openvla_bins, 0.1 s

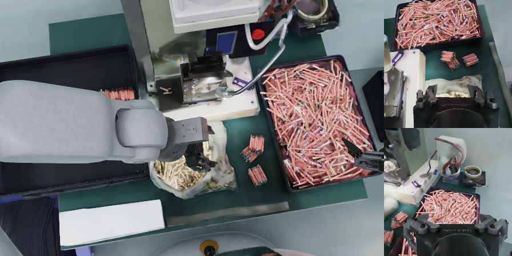R 359 -2 884, -37 -53 76, 90 -42 13, 102. L 49 44 928, 47 12 87, 9 98 -19, 65. Camera 1012, 0 -30 -95

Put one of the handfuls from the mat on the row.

128 128 128 128 128 128 255 138 126 131 128 130 128 165
